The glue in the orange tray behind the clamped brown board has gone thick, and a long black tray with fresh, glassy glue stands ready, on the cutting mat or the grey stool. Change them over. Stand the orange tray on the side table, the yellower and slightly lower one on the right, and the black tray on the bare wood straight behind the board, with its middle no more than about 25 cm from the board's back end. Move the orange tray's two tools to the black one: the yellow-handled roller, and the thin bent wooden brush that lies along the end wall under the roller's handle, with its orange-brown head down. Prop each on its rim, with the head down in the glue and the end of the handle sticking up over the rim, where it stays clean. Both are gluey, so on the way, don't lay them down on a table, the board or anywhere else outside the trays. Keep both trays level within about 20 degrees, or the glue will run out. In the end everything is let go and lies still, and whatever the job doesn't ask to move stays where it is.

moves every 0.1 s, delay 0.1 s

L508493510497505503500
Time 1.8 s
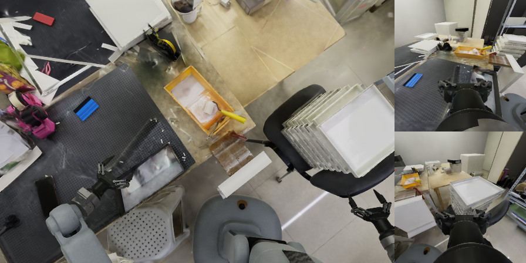C581 R657767240488559580599500515102e635724096 L426765267545560566582500443102e442717143

L516486520495509505500
L520482524495511506500
L520487521494510505500e475465525
L520486523494511506500e474460530
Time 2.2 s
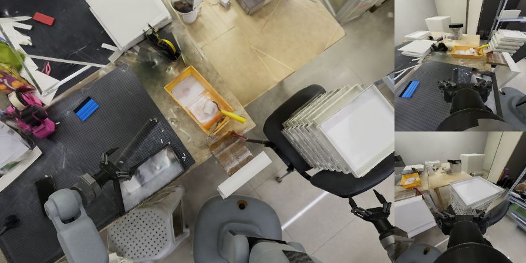C581 R657767240488559580599500515102e635724096 L432759274548567557575502434102e436710151

L518488521494511506500
L521490521495511504500
L523493521495512504500
L522493519496511504500e488470535
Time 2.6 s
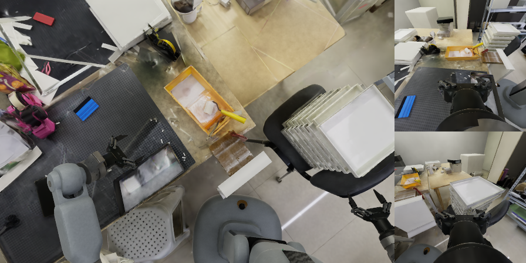C581 R657767240488559580599500515102e635724096 L442754285552575541561501421102e427696167

L523496518497512503500e491469534
L525502518498513503500
L523502516498511502500
L523504515498511502492
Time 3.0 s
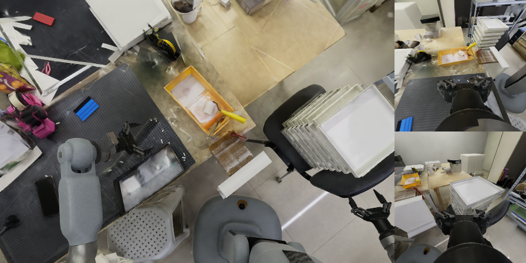C581 R657767240488559580599500515102e635724096 L452752292555578531548501412102e424685180

L526505517499513502492
L523505515499512502494
L522507513499512502486
L526509514500513502487
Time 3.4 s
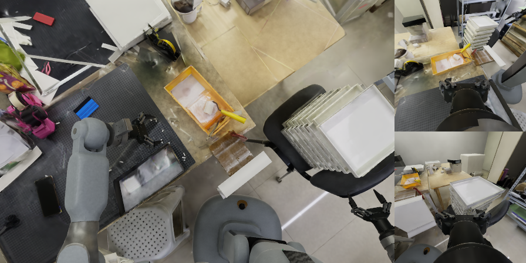C581 R657767240488559580599500515102e635724096 L463754298558579519531501405093e425675196

L525508514500512501491
L524508513500511501485
L525510515500512502487
L527509514500512502491
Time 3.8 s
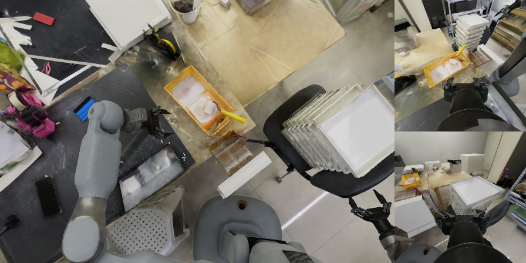C581 R657767240488559580599500515102e635724096 L475756304559580509512502401076e430668212

L526509514500512502485
L527509515500512501487
L529508516500512501491
L528509516500512502488
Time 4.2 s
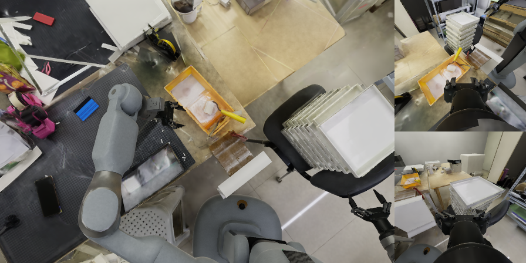C581 R657767240488559580599500515102e635724096 L488760310559581498494502400059e439665228

L528509517500511503489
L529508517501511502493
L518505511501507501500
L518506511500507502500e524499522
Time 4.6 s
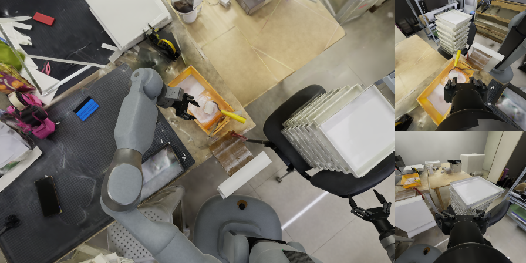C581 R657767240488559580599500515102e635724096 L500763316555583489477503403049e451665242

L524508514500509503500e533500528
L530509515501510503500
L517506510500506502500
L513506508500505502500
